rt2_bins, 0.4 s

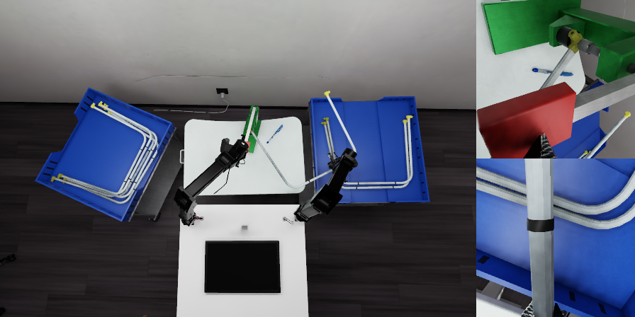R 246 -501 132, 5 -9 -99, -91 -42 -1, 13. L 358 -18 257, 47 -35 -81, 79 -24 57, 0. Camera 6 3 1712, 20 1 -98, -3 -100 -2

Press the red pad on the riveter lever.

0 116 162 138 128 128 127 255 124 135 183 128 134 128 211
